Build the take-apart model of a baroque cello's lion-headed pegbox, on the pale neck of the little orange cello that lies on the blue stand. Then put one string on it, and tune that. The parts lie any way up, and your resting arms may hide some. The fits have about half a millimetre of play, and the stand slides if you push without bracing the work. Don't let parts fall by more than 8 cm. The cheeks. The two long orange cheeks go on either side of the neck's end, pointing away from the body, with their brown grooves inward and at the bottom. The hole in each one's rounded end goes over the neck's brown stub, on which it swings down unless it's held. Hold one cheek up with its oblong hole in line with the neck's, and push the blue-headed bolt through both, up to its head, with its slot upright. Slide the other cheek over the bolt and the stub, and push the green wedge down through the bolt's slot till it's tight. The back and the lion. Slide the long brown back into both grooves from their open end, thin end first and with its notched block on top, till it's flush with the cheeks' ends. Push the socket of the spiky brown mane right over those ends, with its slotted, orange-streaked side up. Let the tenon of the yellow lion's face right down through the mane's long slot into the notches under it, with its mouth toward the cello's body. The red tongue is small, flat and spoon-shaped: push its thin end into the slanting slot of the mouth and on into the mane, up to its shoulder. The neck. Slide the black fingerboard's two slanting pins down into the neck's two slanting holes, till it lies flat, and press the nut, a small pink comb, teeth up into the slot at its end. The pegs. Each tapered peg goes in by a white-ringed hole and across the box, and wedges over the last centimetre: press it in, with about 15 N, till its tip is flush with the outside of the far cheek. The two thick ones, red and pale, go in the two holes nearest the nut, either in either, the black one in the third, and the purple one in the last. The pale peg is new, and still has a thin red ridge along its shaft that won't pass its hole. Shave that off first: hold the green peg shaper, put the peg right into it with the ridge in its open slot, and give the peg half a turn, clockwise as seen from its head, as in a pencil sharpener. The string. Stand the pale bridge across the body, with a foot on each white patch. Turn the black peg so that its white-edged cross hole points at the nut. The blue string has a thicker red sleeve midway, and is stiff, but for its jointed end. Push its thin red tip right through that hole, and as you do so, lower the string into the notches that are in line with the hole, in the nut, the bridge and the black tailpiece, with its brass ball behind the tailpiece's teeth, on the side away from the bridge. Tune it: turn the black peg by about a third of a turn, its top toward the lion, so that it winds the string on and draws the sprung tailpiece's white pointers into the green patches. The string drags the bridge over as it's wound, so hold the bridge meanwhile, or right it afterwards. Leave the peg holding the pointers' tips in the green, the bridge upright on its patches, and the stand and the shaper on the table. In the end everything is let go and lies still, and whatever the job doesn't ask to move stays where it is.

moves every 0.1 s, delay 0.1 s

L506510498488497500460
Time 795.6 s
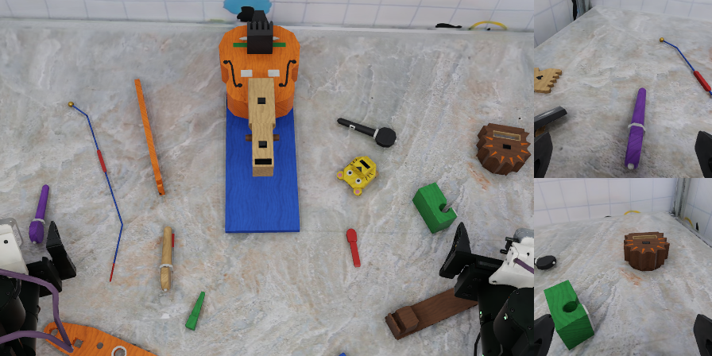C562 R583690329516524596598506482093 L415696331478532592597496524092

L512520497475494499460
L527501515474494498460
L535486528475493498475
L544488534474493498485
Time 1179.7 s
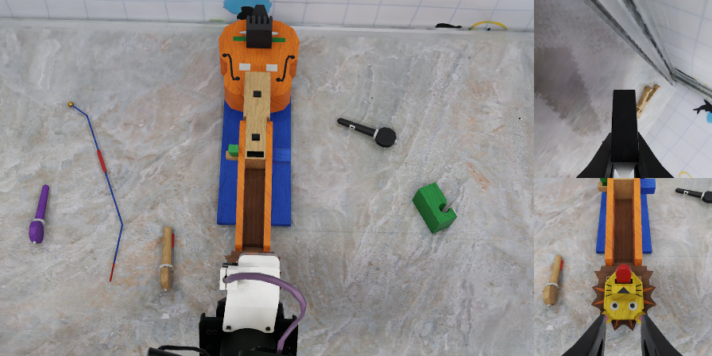C562 R497669301501563578600501498023 L375697313477555580452422540012

L504492498
L505501496498500497490
L504501496
L502499498
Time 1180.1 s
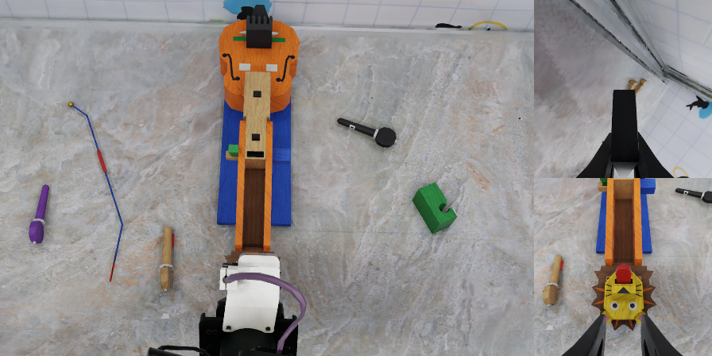C562 R497669301501563578600501498023 L375696313478556580450423540012

L501497499
L500496499
L499496499
L499497500
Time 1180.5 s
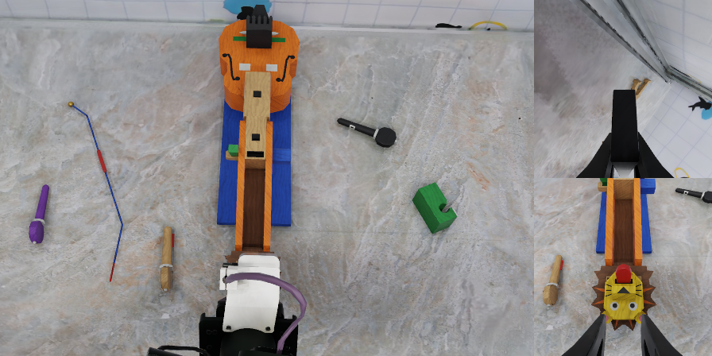C562 R497669301501563578600501498023 L376695313478556580450423540012

hold
hold
hold
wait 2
R483494506498489506540 L523497503500511498490
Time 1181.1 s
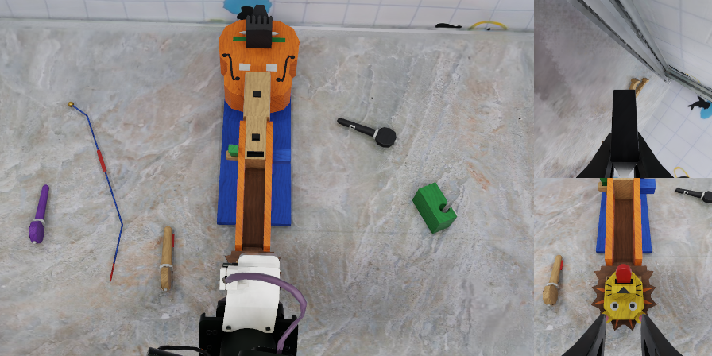C562 R497669301501563578600501498023 L376695313478556580451423540012

R466487512496477512540 L545495505500522495490
R457475518496466520526 L567485509502533495490
R453459524497460526505 L580478512504540495490
R455453525497457529500 L586474513505543496490
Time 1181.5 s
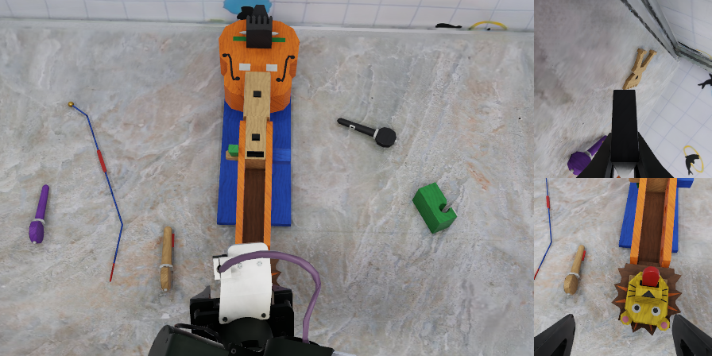C562 R491666306472567569596515523066 L391688316500554584462422550012

R453453522498455529500 L585472512505543496490
R456457521498456528500 L584472511505543497490
R459459519499457527500 L582471510505543497490
R465460517500463525500 L582471509505543497490
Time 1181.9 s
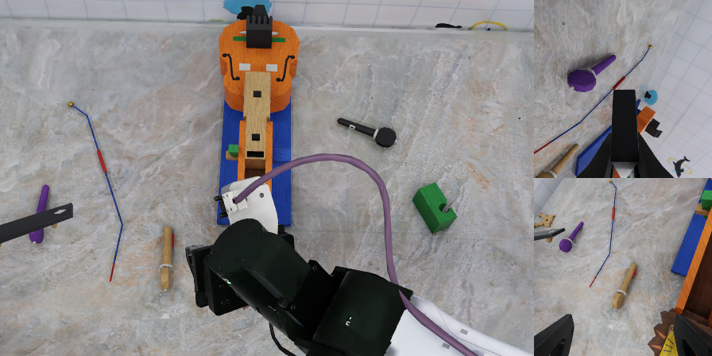C562 R485660315442562552581536547066 L412679321531550581483420557012

R469462517501468523500 L581471508505542497490
R471467515502475519500 L580473507504542496490
R475467515503482516500 L578476506503542496490
R481468511505488513500 L575476505502541496490
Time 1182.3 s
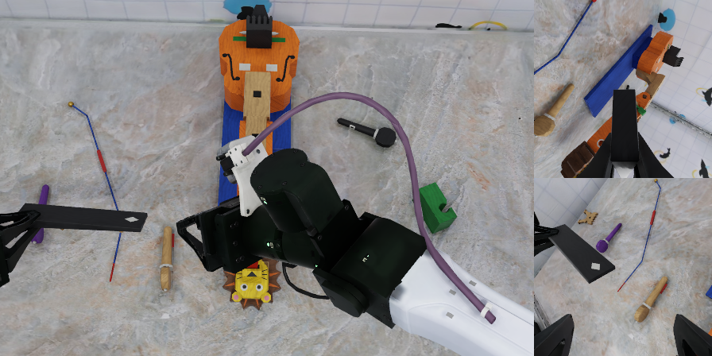C562 R482658321425556535565549558066 L436668326563546563508416553012

R486470509506493510500 L573476504502540496490
R488473508507495509500 L563480502501535496490
R489474509507496508500 L554484501500531496490
R490474509507496508500 L540491500499523497490
